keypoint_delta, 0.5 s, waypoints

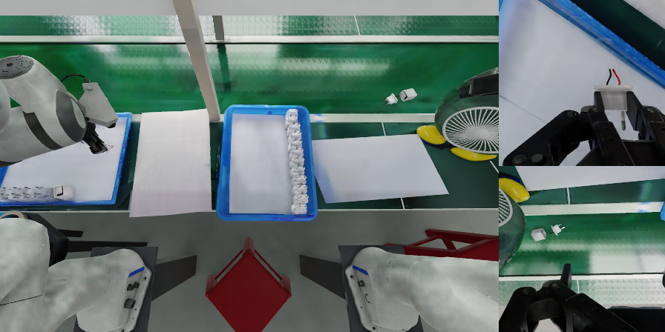R 445 327 266, -1 88 48, -100 -2 2, 87. L -490 642 306, -16 99 0, 57 9 -81, 28. Camera 725, 0 94 34, 100 0 0

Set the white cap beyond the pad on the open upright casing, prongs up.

R500500500505500500496500500 L479515421362432465401439424
